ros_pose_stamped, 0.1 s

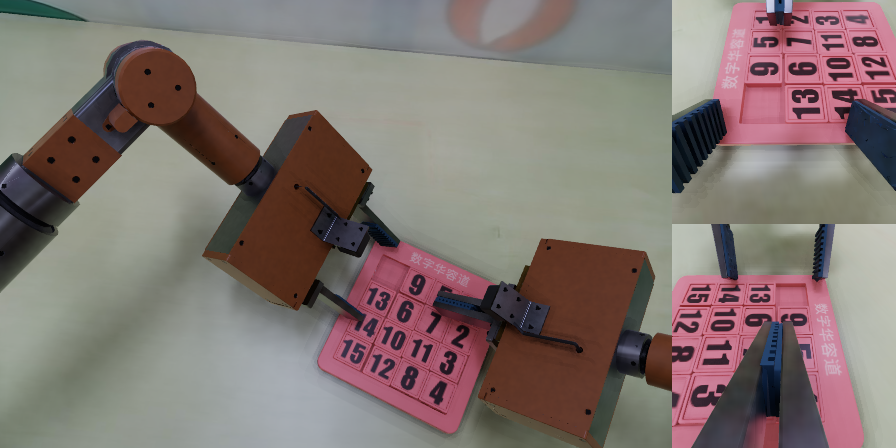R 358 -82 38, 37 68 -63, 88 -47 1, 0. L 396 0 26, -32 -62 -72, -89 46 0, 79. Camera 242 41 556, 37 -2 -93, -1 -100 1
right_pose: {position: {x: 0.3579, y: -0.0824, z: 0.0384}, orientation: {x: -0.774, y: -0.467, z: -0.370, w: 0.215}}
right_gripper: {position: 0.0000}
left_pose: {position: {x: 0.3964, y: -0.0003, z: 0.0263}, orientation: {x: 0.483, y: -0.790, z: 0.197, w: 0.322}}
left_gripper: {position: 0.0794}

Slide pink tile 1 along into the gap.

right_pose: {position: {x: 0.3580, y: -0.0953, z: 0.0335}, orientation: {x: -0.775, y: -0.469, z: -0.366, w: 0.214}}
left_pose: {position: {x: 0.3962, y: 0.0038, z: 0.0235}, orientation: {x: 0.483, y: -0.792, z: 0.193, w: 0.320}}
left_gripper: {position: 0.0790}
